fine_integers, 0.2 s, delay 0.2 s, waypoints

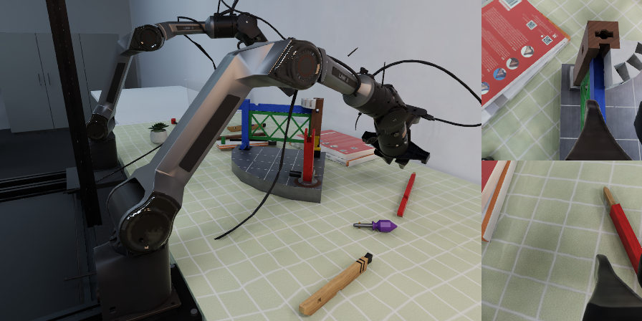R 611 -203 75, 66 29 -69, 28 -95 -13, 24. L 486 67 216, 46 -44 -77, -68 -73 1, 29. Camera -46 -676 337, 42 84 -34, 89 -45 0
61082,-20283,7548,-26775,-3144,-10961,2415,48633,6675,21585,25433,-10032,9150,2925

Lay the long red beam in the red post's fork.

61899,-22057,6123,-26670,-5493,-10889,2358,48465,7108,21671,25441,-10007,9186,3030
